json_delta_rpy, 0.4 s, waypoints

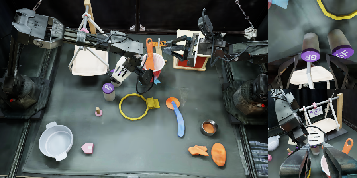R 89 -106 260, 25 96 -14, 94 -28 -20, 22. L 95 81 83, 18 37 -91, -90 44 0, 62. Camera -427 -3 812, 52 1 -85, 3 -100 0

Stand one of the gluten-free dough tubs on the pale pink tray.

{"right": {"position": {"x": 0.0, "y": 0.0, "z": 0.1}, "rotation": {"roll": 0.0, "pitch": 0.0, "yaw": -0.1}, "grip": 0.36}, "left": {"position": {"x": 4.6, "y": 8.3, "z": -20.1}, "rotation": {"roll": -0.3, "pitch": -0.3, "yaw": 0.4}, "grip": 1.00}}
